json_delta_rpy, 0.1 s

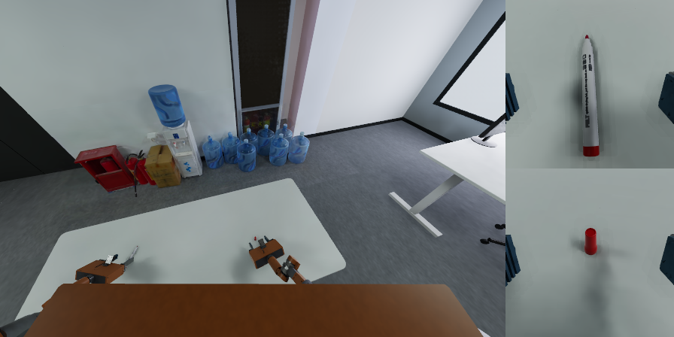R 430 -29 62, 72 33 -62, 42 -91 0, 88. L 342 709 56, 70 -11 -71, -15 -99 0, 88. Base. Camera 59 0 1025, 71 0 -70, 0 -100 0

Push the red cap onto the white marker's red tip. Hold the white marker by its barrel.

{"right": {"position": {"x": 3.2, "y": 1.9, "z": -2.2}, "grip": 0.56}, "left": {"position": {"x": 4.4, "y": 1.6, "z": -3.0}, "rotation": {"roll": 0.2, "pitch": 0.2, "yaw": 0.5}, "grip": 0.57}}
